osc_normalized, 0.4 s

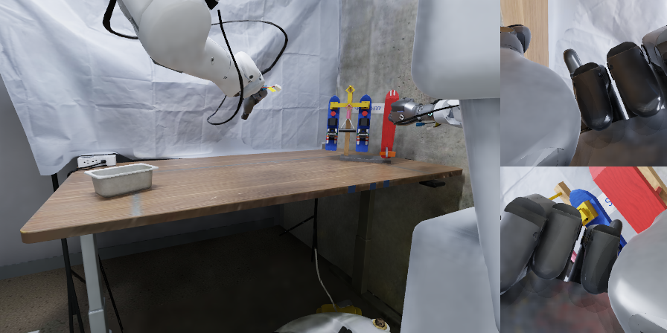R 420 -477 236, 53 -74 41, -81 -59 -3, 67, tips -79 -127 220, -78 -207 221, -31 -144 124, -10 -148 122, 4 -150 111. L 549 158 230, 79 20 -58, 58 -53 61, 36, tips -53 139 227, -51 184 228, -23 143 133, -3 147 129, 11 154 117. Camera -321 512 228, 90 -39 -20, -40 -92 0

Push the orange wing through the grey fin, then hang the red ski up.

done
